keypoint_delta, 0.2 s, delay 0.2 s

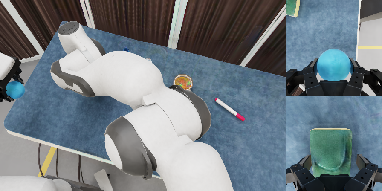R -227 831 468, 2 100 -2, 84 -3 -54, 85. L -440 641 329, 0 100 0, -29 0 -96, 57. Camera 860, 0 90 43, 100 0 0

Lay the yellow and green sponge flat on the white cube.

R499509502496498506496503506 L500500500512500538489500462
